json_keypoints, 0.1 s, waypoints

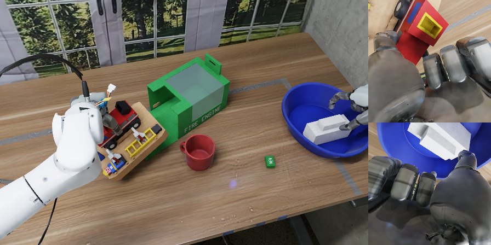R 471 -536 122, 20 15 -97, -98 5 -20, 58, tips -63 -128 235, -60 -198 237, -23 -143 136, -2 -144 133, 17 -151 126. L 610 111 145, -3 2 -100, 93 35 -2, 51, tips -83 133 221, -85 198 222, -45 148 126, -24 150 123, -4 157 116. Camera 39 67 852, 59 -17 -79, -28 -96 0
{"right": {"points": [446.4, -553.2, 238.1, 509.1, -537.8, 129.7, 432.9, -533.6, 114.2], "thumb": [-63.3, -128.0, 235.2], "index": [-59.9, -197.5, 236.6], "middle": [-23.1, -142.5, 136.2], "ring": [-2.1, -144.0, 133.0], "little": [17.2, -150.7, 125.6]}, "left": {"points": [614.3, 108.2, 264.7, 643.6, 123.2, 143.9, 577.2, 98.1, 145.6], "thumb": [-82.6, 133.3, 220.9], "index": [-84.7, 198.1, 222.1], "middle": [-45.0, 148.2, 125.8], "ring": [-23.9, 150.2, 123.2], "little": [-4.4, 157.1, 116.0]}}

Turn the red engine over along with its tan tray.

{"right": {"points": [445.0, -536.3, 259.5, 503.2, -516.4, 149.0, 424.4, -510.0, 137.5], "thumb": [-63.2, -128.3, 235.2], "index": [-59.8, -197.2, 236.6]}, "left": {"points": [601.6, 120.9, 280.3, 613.6, 115.1, 160.4, 590.2, 107.0, 161.0], "index": [-84.7, 198.0, 222.1], "ring": [-23.9, 150.3, 123.1]}}
